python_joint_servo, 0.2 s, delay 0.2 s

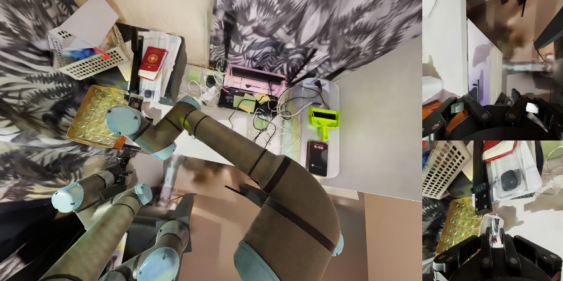R joints 133 -42 63 -142 -94 -120, 585 391 143, 42 29 -86, -22 -89 -41, 28. L joints 107 -72 144 -180 -103 -54, 387 498 -3, 35 -13 -93, -87 32 -37, 87. Camera 320 119 720, 18 -10 -98, -15 -99 7
right.servo_j([2.315, -0.733, 1.096, -2.474, -1.639, -2.086])
right.gripper.move(0.028)
left.servo_j([1.869, -1.261, 2.512, -3.148, -1.802, -0.949])
left.gripper.move(0.087)

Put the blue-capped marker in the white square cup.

right.servo_j([2.316, -0.782, 1.113, -2.449, -1.635, -2.083])
right.gripper.move(0.082)
